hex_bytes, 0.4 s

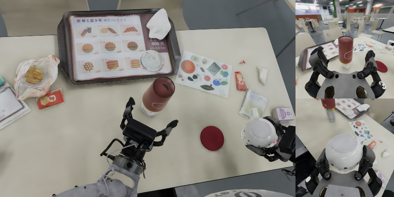R 462 688 125, -68 47 56, 58 -11 81, 99. L 131 628 170, 41 -6 91, 91 -1 -41, 120. Camera 838, 17 94 29, 98 -18 0

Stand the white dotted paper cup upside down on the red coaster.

8206C49FD83BA20871857800800800800800800000
